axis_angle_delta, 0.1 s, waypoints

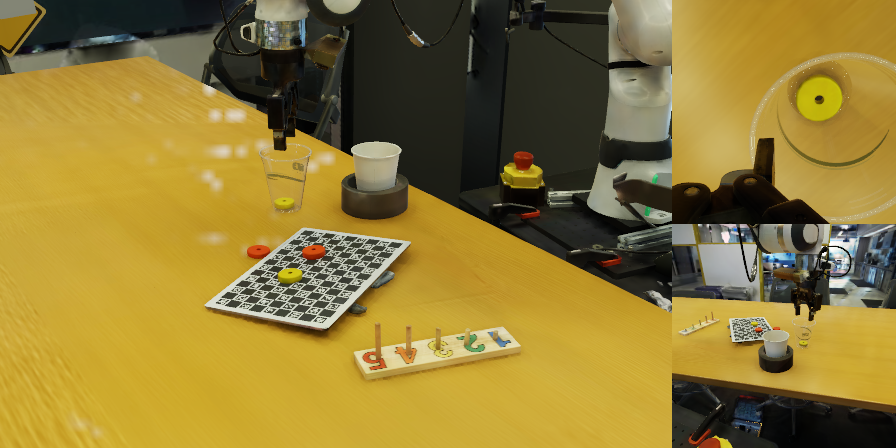R 595 -204 129, -1 1 -100, 51 86 0, 68. Camera 1057 1198 614, -34 -85 -40, -93 37 0

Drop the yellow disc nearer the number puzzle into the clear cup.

position: 1.2 4.1 1.3; rotation: -0.94 -0.20 0.28 0.5; gripper: 6.8
